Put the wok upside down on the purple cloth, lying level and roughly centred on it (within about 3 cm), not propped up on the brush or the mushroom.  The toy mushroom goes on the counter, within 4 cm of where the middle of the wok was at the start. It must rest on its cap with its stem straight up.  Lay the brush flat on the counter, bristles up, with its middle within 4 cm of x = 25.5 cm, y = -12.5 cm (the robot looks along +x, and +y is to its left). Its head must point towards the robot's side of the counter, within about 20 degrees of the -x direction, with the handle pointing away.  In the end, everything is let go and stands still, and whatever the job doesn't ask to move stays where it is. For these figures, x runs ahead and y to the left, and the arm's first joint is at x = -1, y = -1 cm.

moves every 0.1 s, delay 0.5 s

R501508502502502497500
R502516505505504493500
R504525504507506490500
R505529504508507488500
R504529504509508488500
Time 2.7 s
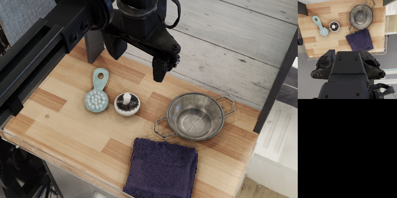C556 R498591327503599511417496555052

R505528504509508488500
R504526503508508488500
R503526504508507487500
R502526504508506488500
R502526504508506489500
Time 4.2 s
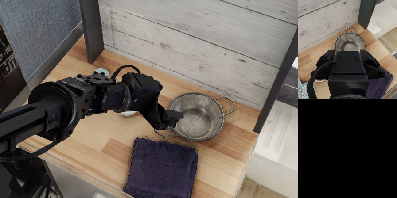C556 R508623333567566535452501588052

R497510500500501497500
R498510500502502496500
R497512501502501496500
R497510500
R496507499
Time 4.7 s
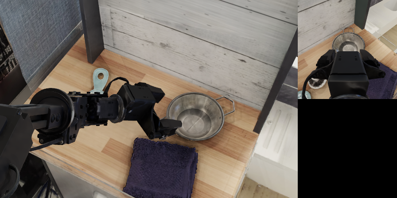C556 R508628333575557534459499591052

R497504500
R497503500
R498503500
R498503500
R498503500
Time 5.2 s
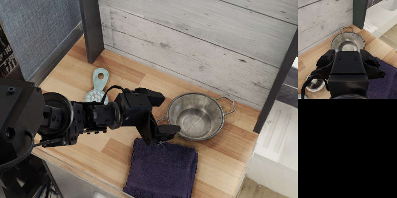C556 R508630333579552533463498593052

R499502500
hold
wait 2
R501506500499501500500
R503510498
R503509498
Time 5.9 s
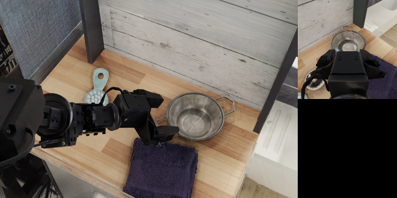C556 R508631333579552533462498593052

R503507499
R503507499
R502508499
R502505499
R502505499
R502505500
R501503500500501499494
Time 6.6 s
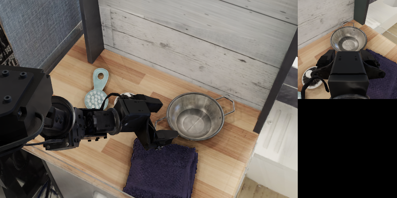C556 R508635334578553533461499592052

R501500500500501499494
R501499500501501500488
R502499500501501500488
R502499500501501500488
R502499500501501500488
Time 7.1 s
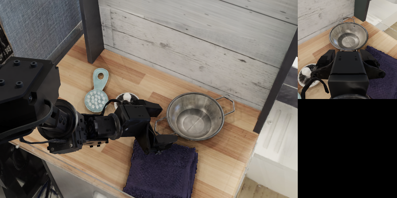C556 R508638333579552533462500592050

R501499501501501500488
R500499501500500500494
R501499500500500500494
R501500500500500500494
R500500500500500500504
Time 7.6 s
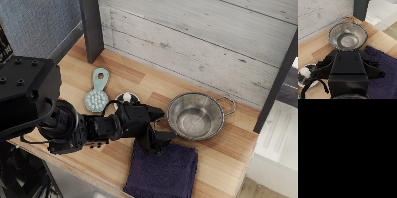C556 R508638333579552533462499593037

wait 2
R500491500500501503500
R500482499501502506500
R500477498503503512500
R501474498505505516500
R502473498507506517500
R502473500508506517500
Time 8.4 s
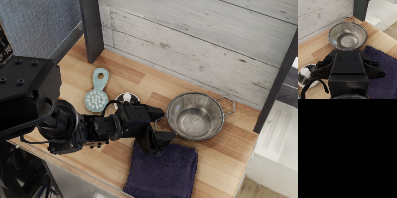C556 R508638333579552532462501592037

R501475499507505517500
R501477498507505517500
R502478499507506516500
R503478498507506516500
R502477497507506517500
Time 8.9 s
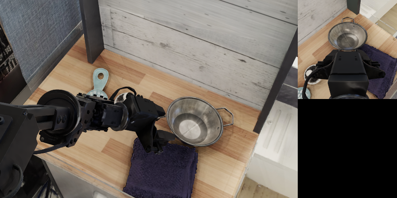C556 R507631329562574525471491595037

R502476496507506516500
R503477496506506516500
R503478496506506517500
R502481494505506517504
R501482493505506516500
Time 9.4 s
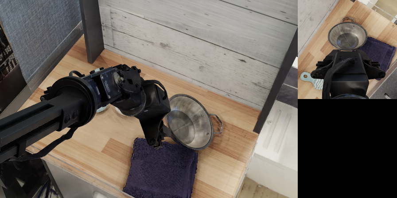C556 R505624327535590526485478596037

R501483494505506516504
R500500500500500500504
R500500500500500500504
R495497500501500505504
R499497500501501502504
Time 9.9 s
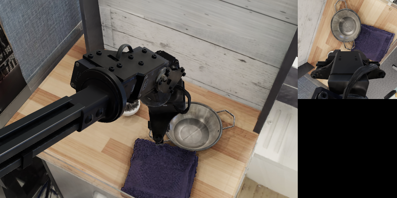C556 R504616324507596529503471596027

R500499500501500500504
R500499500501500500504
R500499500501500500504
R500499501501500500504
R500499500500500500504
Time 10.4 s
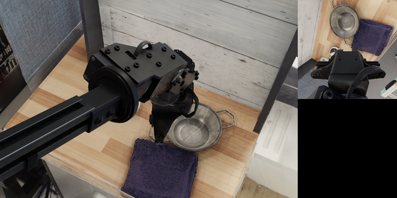C556 R504614324502596530507470595016

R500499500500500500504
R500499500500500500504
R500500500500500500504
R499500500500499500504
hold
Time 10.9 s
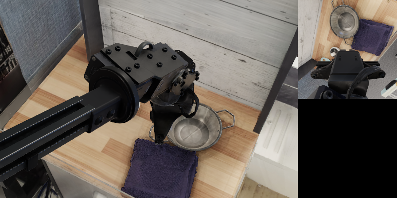C556 R504614324502595530507470595005

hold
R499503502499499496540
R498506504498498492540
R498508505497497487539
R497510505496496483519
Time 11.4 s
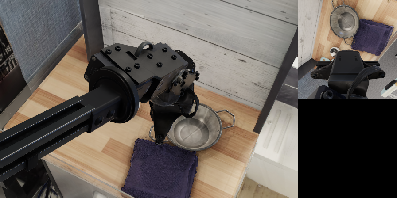C556 R504614324502595530507470595000

R496510505496496483507
R496509506496496483500
R496509506496495483500
R496510506496495484500
R496511505496496484500
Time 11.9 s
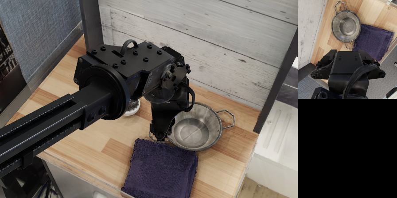C556 R505617325517595527501473596051

R496511505496496483500
R495514504494495484500
R495515504493495484500
R496515504494496484500
R497517502494496484500
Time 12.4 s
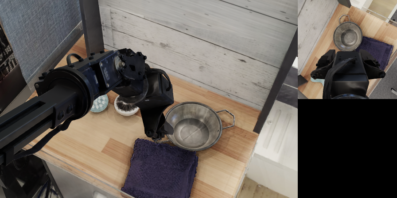C556 R506618328547585524491477597051

R497516501494496486500
R496514501494496489500
R497513500495497491500
R497510500497498493500
R498510500497498493500
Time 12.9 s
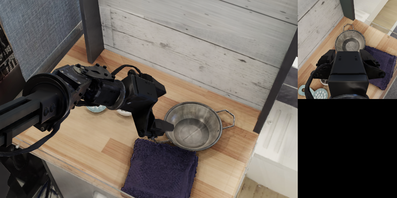C556 R506623330569568523482486597051

R498510500497498492500
R497510500496498493500
R497507500497498496500
R498504501
R499503500
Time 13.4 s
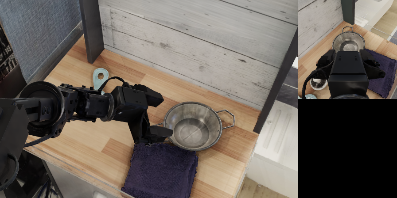C556 R506627330579558521479493598051

R498503500
R498503500
R498502500
hold
hold
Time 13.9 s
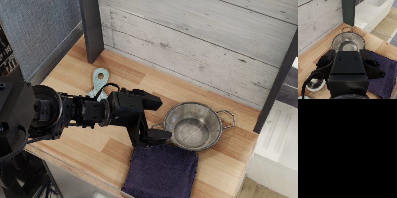C556 R506629330583553520478497597051

hold
hold
hold
hold
R502506499
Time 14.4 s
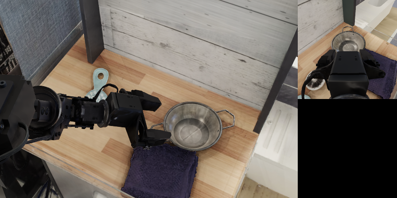C556 R506630330583553520477498597051

R504511498
R504512497499501501500
R502510498
R501509499
R502508499
R502508499
R501505500
R501505499
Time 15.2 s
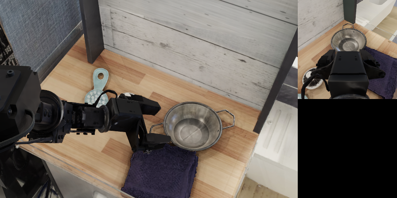C556 R506634330583552521476498597051

R502505500
R502504499500501500494
R501502500500501500494
R501500500500500501488
R501500500500500500488
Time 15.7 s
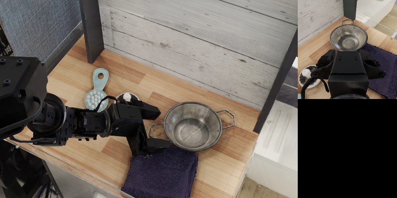C556 R506637330583552521476498597051

R501500500500501500488
R501499500500500501488
R501500500500500500494
R501499500500501500494
R501500500500501500494
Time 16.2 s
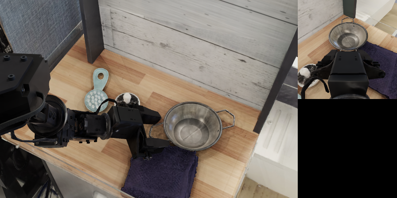C556 R506638330583552521476499597037

R501500500501500500504
hold
hold
hold
hold
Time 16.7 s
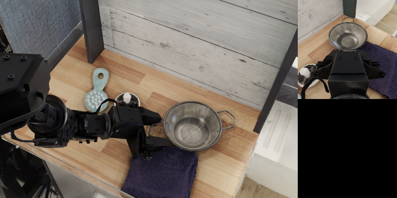C556 R506638330583552521476499597036

R499491500500500503490
R499481500501501506490
R500477499504503512490
R501473499507505516490
R501473499508506517490
R501475498508505517490
R501476500509505517490
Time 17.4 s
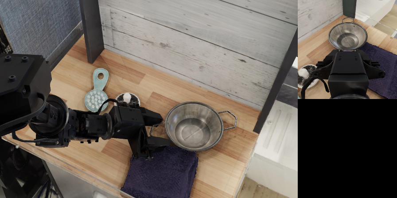C556 R506637329581556519476501597036

R502477500509506516490
R502478499508505516490
R502477498508505517490
R502476498509505517490
R503475498509506516490
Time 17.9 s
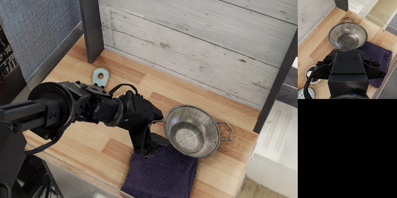C556 R505629326560579515486491599036

R502477497508506516490
R502478496507505516490
R502479496507505516490
R502480496507505516490
R502481496507505516490
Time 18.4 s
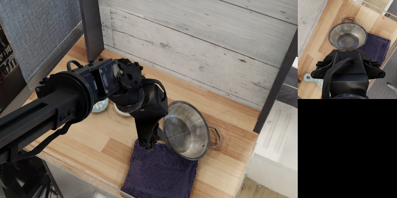C556 R504621324532593519499480598036

R502482496507505516490
R502484496507505516490
R503486496507505516490
R502489495506505517490
R502490496506505517490
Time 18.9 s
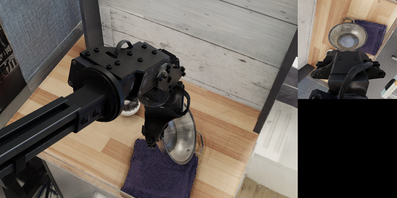C556 R503614321502597524515476596036

R502493496506505517490
R502495496506505517490
R502497496506504518490
R502498497506504518490
R502501498506505518490
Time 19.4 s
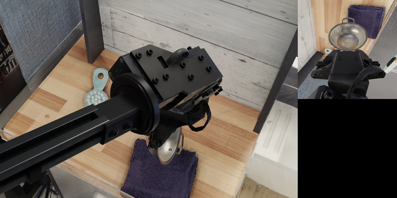C556 R502607318476591534531474592036

R502502498506504517490
R501505497506504518490
R500507497506504519490
R501509498505505519490
R500510498505505518490
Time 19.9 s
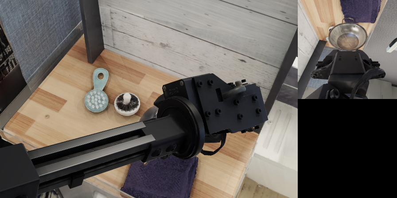C556 R502607316451576543545480587036

R500506499504502511490
R500505500503502509490
R499504501504502510490
R499506501504503511490
R500505501504502509490
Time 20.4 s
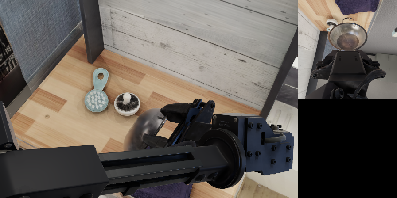C556 R502610315434555552556489582036

R500504500504502509490
R500505501504502510490
R500504501503502508490
R499501501502501504490
R499499501
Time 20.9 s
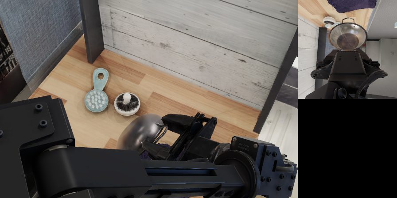C556 R502613315428543555559496581036

R500498501
R500498501
R500498501
hold
hold
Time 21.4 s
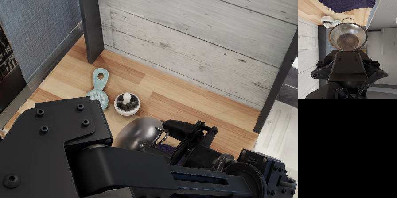C556 R502615315425535557561500580036

hold
R497505503500500500506
R494511505
R503518497496500496500
R513522490493500492500
R515521489492500490500
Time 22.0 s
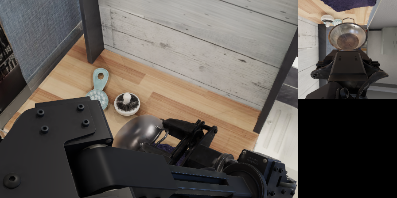C556 R502614315425534557561499579036

R514522488490500488500
R513525490489500487500
R512524491490499488500
R509523494491498489500
R506521496492498490500
